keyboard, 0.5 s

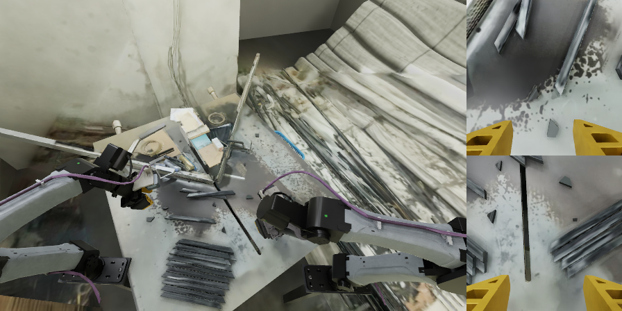R 119 622 252, -24 86 45, 89 1 47, 50. L -282 665 347, 49 86 13, 29 -2 -96, 40. Camera 804, 1 78 62, 100 -1 0

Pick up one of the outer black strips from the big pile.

R> a42 f20 s19 i1 q4 x1 L> d31 f26 s11 e11 l1 x1
